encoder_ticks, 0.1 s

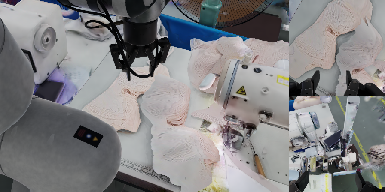R joints -2 -64 -9 -162 -5 126 -7, 350 -359 402, 48 0 -88, 1 -100 0, 89. L joints 22 -16 -2 -158 -1 142 -34, 361 432 164, 1 0 -100, 81 -59 0, 55. Camera -103 13 724, 53 46 -71, 67 -75 1
2028,1320,1949,206,1993,3486,1972,89,2293,1868,2023,250,2034,3668,1658,55

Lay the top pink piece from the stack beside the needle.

2028,1320,1949,206,1993,3486,1972,89,2300,1818,2029,289,2038,3573,1666,71
